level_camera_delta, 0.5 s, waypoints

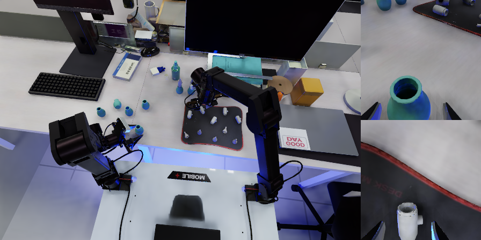R 119 788 514, -2 100 8, 95 0 31, 43. L -183 794 389, 78 31 54, 57 -2 -82, 56. Camera 819, 1 87 49, 100 -1 0

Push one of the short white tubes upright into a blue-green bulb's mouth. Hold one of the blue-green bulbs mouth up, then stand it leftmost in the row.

R500513503500500500499 L503503507501499502499
